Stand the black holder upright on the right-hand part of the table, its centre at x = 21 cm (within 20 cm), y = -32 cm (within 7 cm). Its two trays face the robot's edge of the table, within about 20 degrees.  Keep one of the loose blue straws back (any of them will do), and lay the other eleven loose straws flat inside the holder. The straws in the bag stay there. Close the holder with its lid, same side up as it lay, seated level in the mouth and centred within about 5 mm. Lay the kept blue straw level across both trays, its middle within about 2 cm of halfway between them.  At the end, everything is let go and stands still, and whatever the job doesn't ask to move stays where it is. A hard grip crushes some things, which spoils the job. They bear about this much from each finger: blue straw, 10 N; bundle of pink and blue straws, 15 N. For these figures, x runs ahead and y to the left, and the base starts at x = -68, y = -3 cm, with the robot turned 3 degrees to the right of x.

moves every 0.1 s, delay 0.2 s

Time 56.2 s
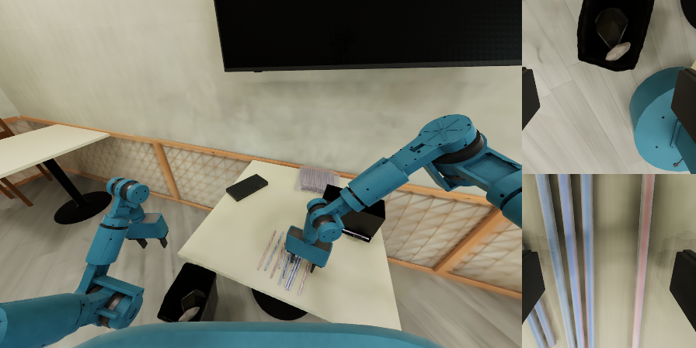C535 R539667341500600501588500453067e591537334 L395661356501600502600499502073e389636301 E500536

hold
R500501501
R500501501
R500502501
R500502502
R500502501
R500502501
R501501501
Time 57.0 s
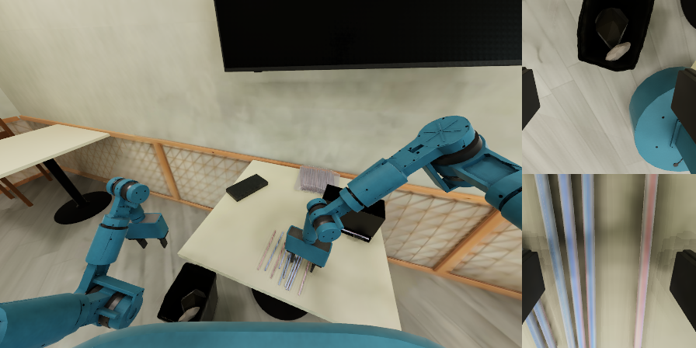C535 R539668342500600501588500452067e591537334 L395661356501600502600499502073e389636301 E500536

R501501501
hold
hold
hold
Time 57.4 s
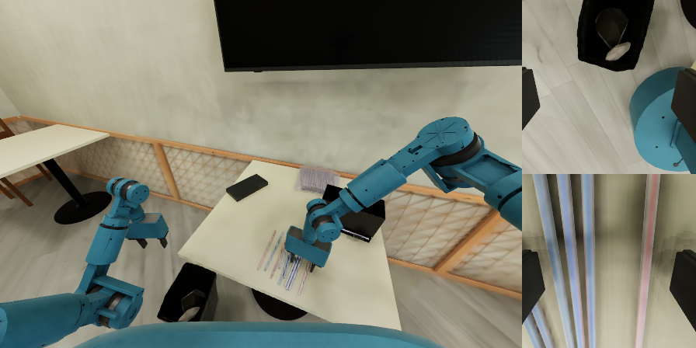C535 R539668342500600501588500453067e591538334 L395661356501600502600499502073e389636301 E500536

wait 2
R500501501
R500502500
R500502500
R500502500
R500502500
R500502500
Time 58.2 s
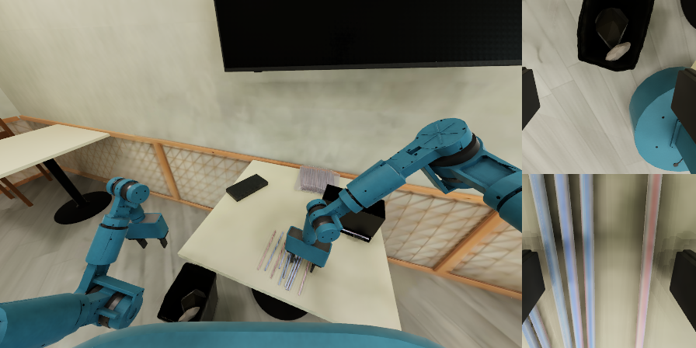C535 R539669342500600501588500453067e591539335 L395661356501600502600499502073e389636301 E500536

hold
R500501500
hold
R500501500
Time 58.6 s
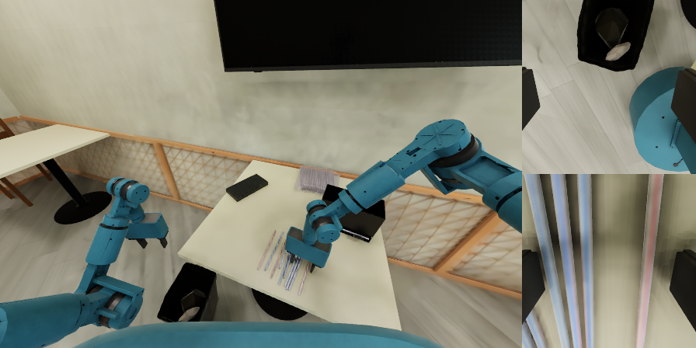C535 R540670342500600501588500453067e591539335 L395661356501600502600499502073e389636301 E500536

R500501500
R500501500
R500501500
R500501500
hold
R500501500
hold
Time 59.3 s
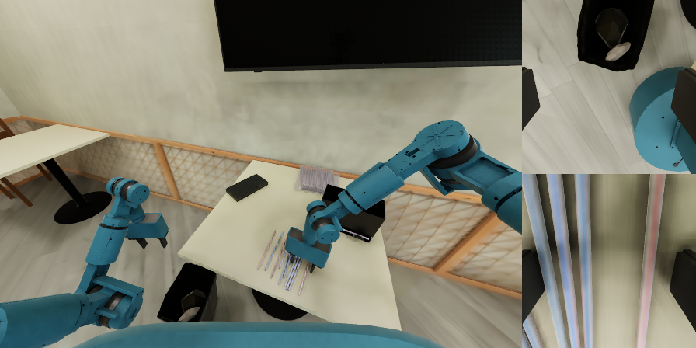C535 R540671342500600501588500453067e591540335 L395661356501600502600499502073e389636301 E500536

R500501500
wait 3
R500499500
R500498500
hold
R501499499
R503499498
R504500498500500500489
R504500498500500500489
R504499498
R503499499500500500487
R503500499500500500488
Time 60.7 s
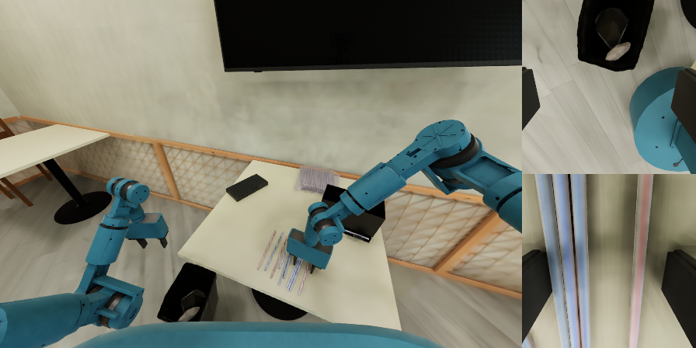C535 R541671341500600500588500453058e592539335 L395661356501600502600499502073e389636301 E500536

R503500498500500500495
R503499499
R502499499500500500487
R502500499500500500487
